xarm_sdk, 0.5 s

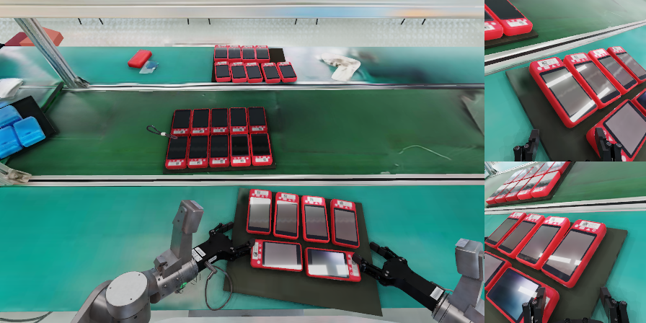R 196 -280 25, 71 54 -45, 40 -84 -37, 70. L 242 24 24, 53 -73 -44, -63 -68 37, 70. Camera 103 21 565, 55 -1 -83, -1 -100 0
right.set_servo_cartesian([196.1, -280.1, 24.5, -141.1, -54.2, -7.7])
right.set_gripper_position(850)
left.set_servo_cartesian([241.8, 23.7, 23.9, 140.1, -54.7, -8.3])
left.set_gripper_position(850)

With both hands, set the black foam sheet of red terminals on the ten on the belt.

right.set_servo_cartesian([215.9, -249.8, 83.1, -137.2, -55.4, -8.8])
left.set_servo_cartesian([252.2, 19.9, 83.9, 135.1, -55.1, -6.2])
